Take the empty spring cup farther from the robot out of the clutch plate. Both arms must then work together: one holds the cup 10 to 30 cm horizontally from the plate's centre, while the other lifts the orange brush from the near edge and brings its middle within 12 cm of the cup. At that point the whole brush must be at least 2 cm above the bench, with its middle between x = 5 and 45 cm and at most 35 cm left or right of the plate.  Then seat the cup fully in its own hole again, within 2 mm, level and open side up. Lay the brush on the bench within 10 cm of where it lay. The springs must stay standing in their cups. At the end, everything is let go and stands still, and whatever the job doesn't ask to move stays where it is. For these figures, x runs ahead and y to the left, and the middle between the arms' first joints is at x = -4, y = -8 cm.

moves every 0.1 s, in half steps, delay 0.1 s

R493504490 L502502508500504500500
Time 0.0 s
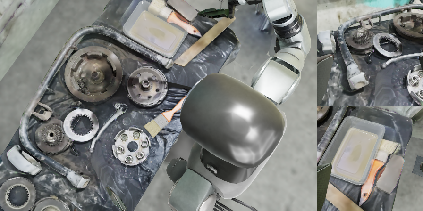C581 R527684353420558514518500598082e585683322 L463690230447528580583497556082e526698208

R488506479500496500500 L503504514500510500500
R482508473502494499500 L503504521497512499500
R481508471502494499500 L505506520497514499500e508484480
R487508478 L503504516498512501500e513480476
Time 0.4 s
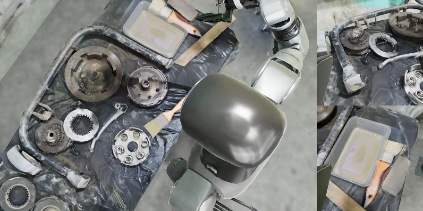C581 R525685349420558512515500599082e585684321 L463691233451530582585497552082e526698207

R488508477499494498492e504498498 L505500520501514502489
R488510475501494497492e505498497 L503498523501514502489
R483512466499492498495 L504502522497514499493
R484512468500492500500 L506504521497514499500e499484480
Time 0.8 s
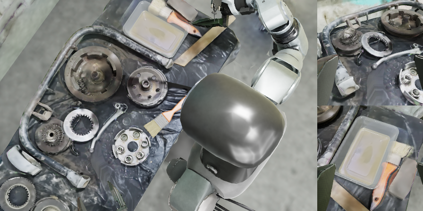C581 R522687345420559511513499599074e584685321 L464692236458530585589497545071e527695204

R483514466499492498500 L506504521497514499500e501482479
R484512468499492498500 L506504521498516501500
R485510470499494498500 L503500521500514500500
R487512469499494498494 L505504520498514501492
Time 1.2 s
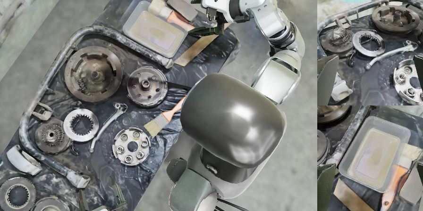C581 R520688340420559508509500600074e583686320 L465693239465532588593497538071e526693202

R489514468499492498494 L505504520497514499492
R488516466499492498500 L505506520496516500500e489484483
R488514466499492498500 L505506520496516500500e488482481
R489516463499492498500 L506504521496516500500
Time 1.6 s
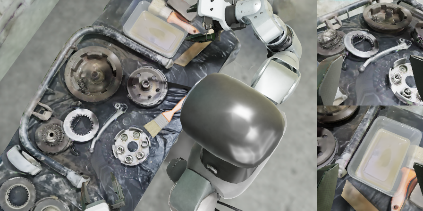C581 R517690335420559505506499600068e583687320 L466695243473535590596497529064e524692201

R489514463499492498500 L504504522497514499500
R490508471500492500500 L503502516497512499500
R490508471500492500495 L503504514497512499493
R493512472500494500495 L504506513496512500493
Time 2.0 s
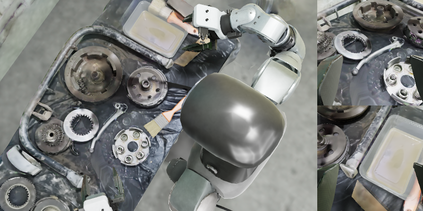C581 R516692331420560503503499600066e585686319 L467695246480536591597497523061e522691199

R491516464499492498500 L504508518494514501500
R490516462500490500500 L506508517494516501500e484484486
R489514461498490501500 L504508518494516501500e481482485
R488514461498490501500 L507506519496516500500
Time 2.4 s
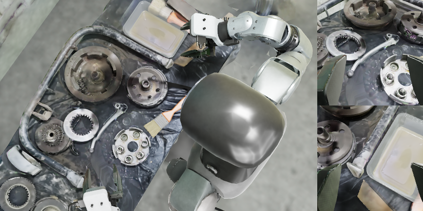C581 R515695326421561501499498600064e588684319 L468697249488540591599497515057e519690198

R488512461498490501494 L505504520496514500492
R490514462497490499494 L505506520494514501492
R492514461496490502500 L504508518492514502495
R493514463496492502500e521456510 L505510515491514500500
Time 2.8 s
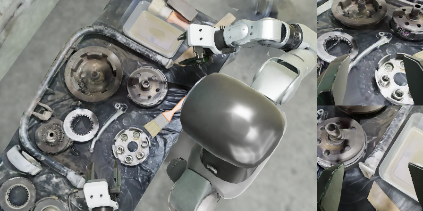C581 R513698320421561496494498600058e592678320 L469699253497543590600497504050e516688197

R493516463498492501500 L505508515491516500500
R490510467496494502500 L504508513494514501500
R493512468496494502494 L504510513492514502493
R497514466496492500494 L506512517490518503493e474480493
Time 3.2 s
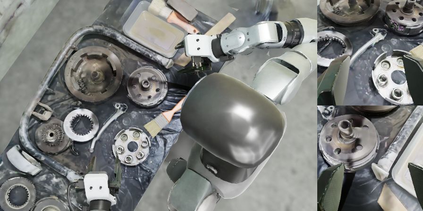C581 R512700315422562493489497599056e594671322 L470701255504548588600497497047e512686197

R498516463496490500500 L507512519488520504500e467476492
R495516467496492502500 L508512521489520501500
R497516468498490501495 L509514522489522501492
R499518467499488498495 L509516522486526503492
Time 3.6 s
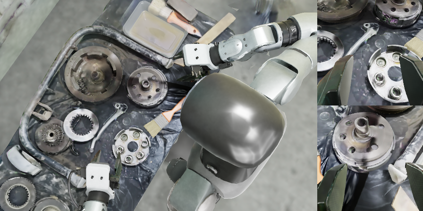C581 R512703309422562487483498598051e592667325 L472703259516554583599497483040e506683196

R500518469499488498500 L508520521483526506500
R502518468499486498494 L510522520481526507492
R504520467499486498494 L512524519479526508493
R503518470499486498500 L510522515481524507500
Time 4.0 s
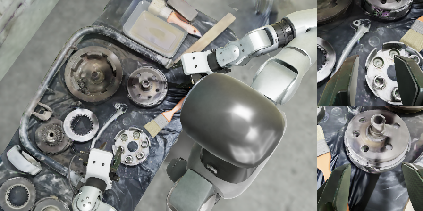C581 R512706304424563482475497597043e590667327 L474707263526563573595498468029e499681198

R503518470499486498494 L511524513479524508492
R504518471498486496495 L510524511479524508492
R505516475498488496500 L506520508480522510495e464474513
R505514475498486496494 L505520506480520510492e467474514
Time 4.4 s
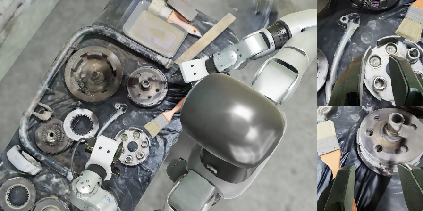C581 R512709300426563476467498594038e588669327 L476711266533572560589497454022e493678201

R505514475499486498494 L505520506481520512492
R504514476499486498500 L506518508483520511500
R505510482499492498500e492498506 L501514502487512509500
R505508484499492498500e491494509 L503510501486512512495
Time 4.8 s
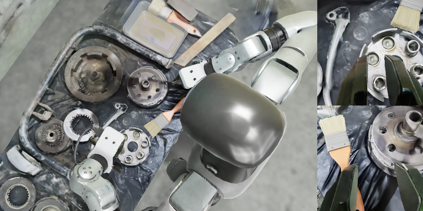C581 R512711296429564471460498592032e587671328 L477715267536580549583497445014e488676204

R505506482499490498500 L501510502487514513495
R504508480497490499500 L500510504485516514500
R503508483499490498500 L501510502486514512500
R505508484499490498500 L502510499485512514500
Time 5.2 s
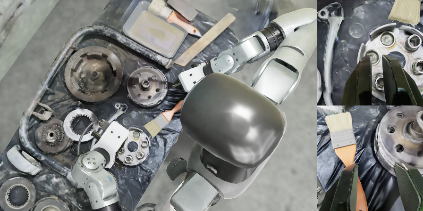C581 R513712294431564468456498590032e586671329 L478717267534585539579497438010e485675207

R504506485499490498500 L500508500486512516500
R505506484499490498500 L500506500486512516500
R504506485499490498500 L497506499486510516500e483484515
R505504487499492498500 L497504499490508512500e486484512
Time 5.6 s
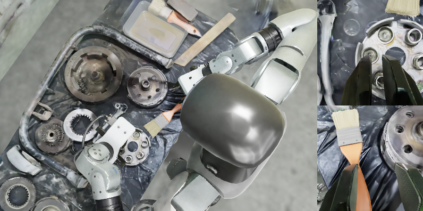C581 R513713292433565464451498587032e584671329 L479719267531591529574496433010e483674209

R503504487499490498500e491494509 L497506499488508512500
R505504487497488499500e489492510 L498506501487510515500
R505506484497488499500 L496506502484512521500
R504506485497490499500 L498506501486510518500
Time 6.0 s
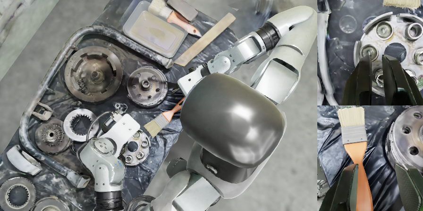C581 R514714291436566460446498584032e583671330 L480720267525595520570497429010e480673213

R503504487499488498500 L498506501484510521500
R503504487499484498500 L496504500479512526500
R505504488499488498500 L496502500483510524500
R504502489499486498500 L495504498480506528500e476480545
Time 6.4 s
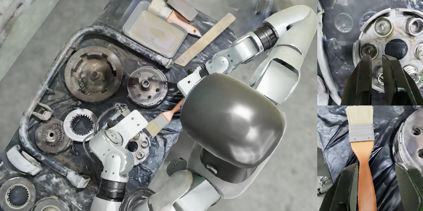C581 R514715290440567456440498580032e582671331 L480721267514599508565497424010e477672219

R503500487497482499500 L495504498476506532500e472476561
R502498490497486499500 L495500498483504524500
R503500492497494499500 L499506489490500512500
R501498493 L495500494
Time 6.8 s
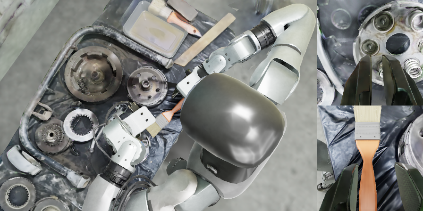C581 R514716289443567452435499576032e581671331 L480722266502600496563496422010e474670226

R500498496 L491494504
R500498496 L490492507
R500498496 L490492507
R500498496 L493492508
